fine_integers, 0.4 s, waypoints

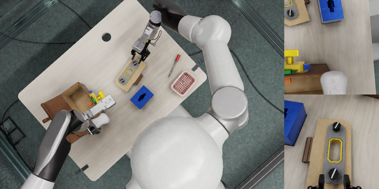R 394 -180 59, -22 73 -65, 96 28 -1, 32. L 281 166 229, -15 -8 -98, -99 8 14, 51. Camera 182 -22 1421, 5 -4 -100, -67 -74 0
39363,-17966,5887,-14234,-18930,-6501,3154,28092,16644,22861,20235,-21772,-615,5105

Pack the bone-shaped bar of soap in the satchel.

39363,-17965,5862,-14226,-18940,-6489,3156,31871,17824,23215,21118,-23199,-1138,1027
